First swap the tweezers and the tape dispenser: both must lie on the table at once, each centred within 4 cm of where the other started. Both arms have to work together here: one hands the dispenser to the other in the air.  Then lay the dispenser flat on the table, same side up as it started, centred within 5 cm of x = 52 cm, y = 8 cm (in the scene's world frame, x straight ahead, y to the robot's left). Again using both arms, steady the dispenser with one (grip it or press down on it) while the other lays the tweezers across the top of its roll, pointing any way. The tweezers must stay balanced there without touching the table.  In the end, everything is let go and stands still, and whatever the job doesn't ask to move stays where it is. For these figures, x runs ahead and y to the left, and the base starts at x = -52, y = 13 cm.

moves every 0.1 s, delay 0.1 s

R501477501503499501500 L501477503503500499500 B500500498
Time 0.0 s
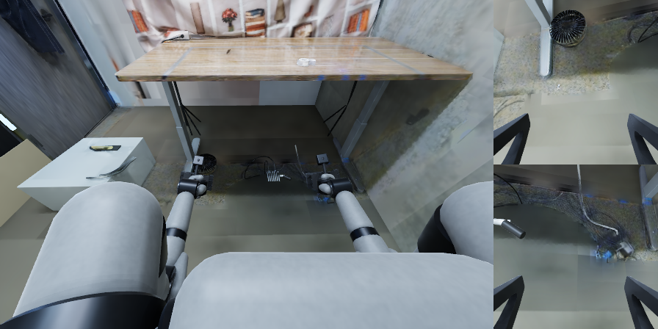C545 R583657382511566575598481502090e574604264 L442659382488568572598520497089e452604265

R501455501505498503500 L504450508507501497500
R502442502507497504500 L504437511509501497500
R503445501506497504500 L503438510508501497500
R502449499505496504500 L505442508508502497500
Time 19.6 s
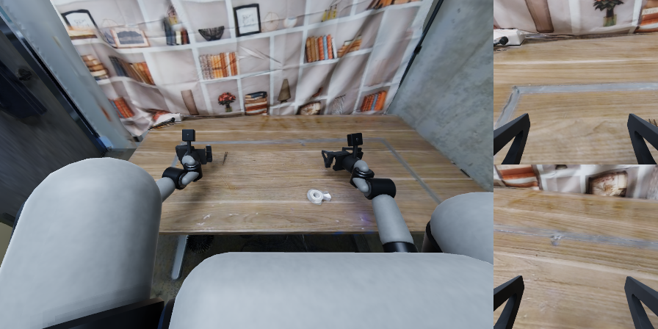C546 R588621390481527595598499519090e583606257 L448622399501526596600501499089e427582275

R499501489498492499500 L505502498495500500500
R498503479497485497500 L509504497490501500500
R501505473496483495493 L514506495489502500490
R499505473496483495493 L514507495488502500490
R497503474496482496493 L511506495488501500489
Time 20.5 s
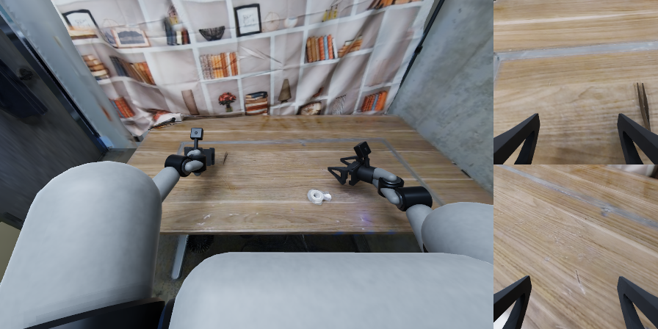C546 R585626371443540572577495563074e597598247 L453628395502557582600503496067e432587277

R498503474496482496500 L515503497489502500494
R499504474496483495494 L515505496489502500491
R501505473496483495500 L512501498489502500494
R500505473495482496494 L510503497489501501491
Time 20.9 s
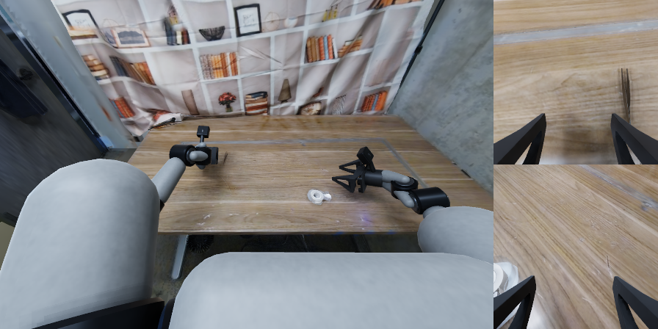C546 R584627360430547553558495581066e603593245 L459631393505570571600502492056e437589280

R501505474495483496500 L510502498489501501494e519503514
R501501485498490497500 L508500500494501500500
R501501486498491498500 L507500500495501499494
R500503483497489498500 L506502498493501500494
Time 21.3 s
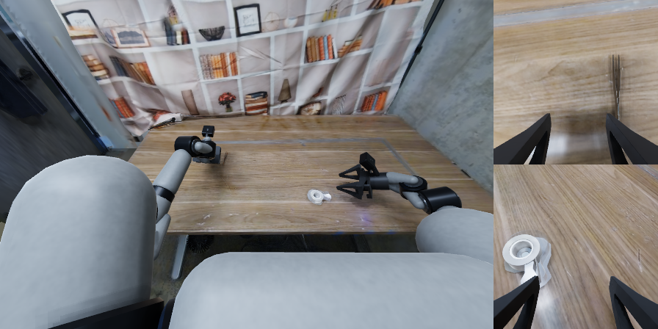C546 R583628353423552537542497591062e607589245 L462632391504578563600502491047e443590285

R501503484497490497500 L508501498492501500500e518504509
R501501491498494498500 L507497501496501500500e519507505
R501501491499495498493 L508499500497501498495
R501501491499494498493 L507505496496501499495
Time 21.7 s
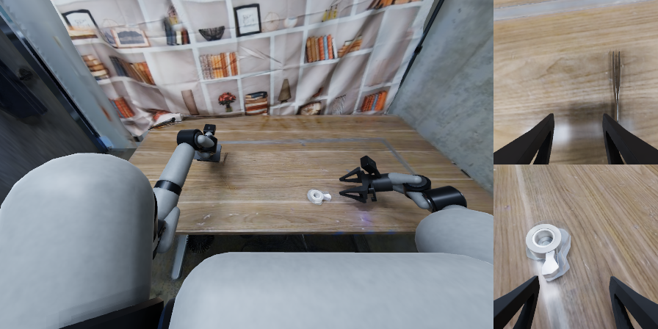C546 R583629348421555528532498595058e609587245 L464633391505583556599502490042e447591288

R500501490498494499500 L505502498496501500500
R501501492498495499500 L504502498496501500500e514503504
R500501492498495498500 L505499500497501500500e516504504
R500501491498494498500 L508501499497500498500
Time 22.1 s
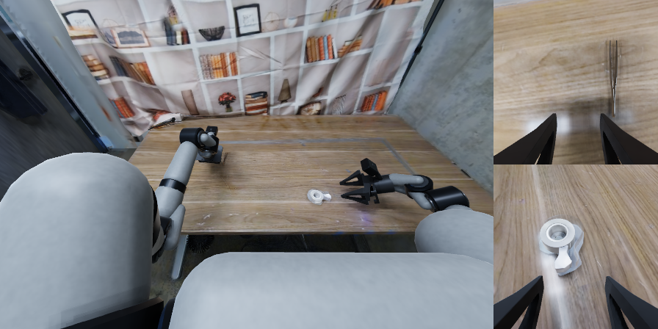C546 R583630345420557521525500597054e610586245 L464634391504586552599502489039e450591289

R500500493499495499500 L507502497497501498500
R501501497e506490501 L502500499
Re506491501
R502498501 L501498500e505501501
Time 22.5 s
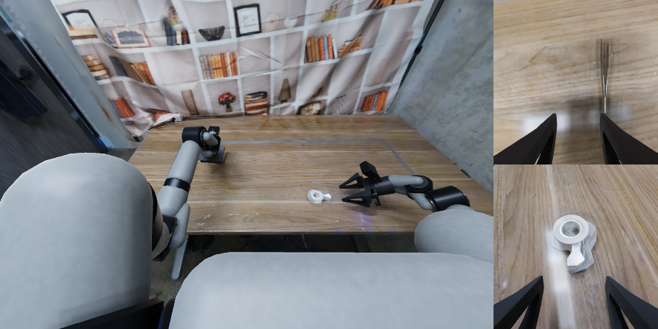C546 R583631342420558516520502598054e611584245 L466635390506587550599500488039e452592289

R502497502 L501498500e505501501
R501497502 L502499500
R500498501 L502500499
hold
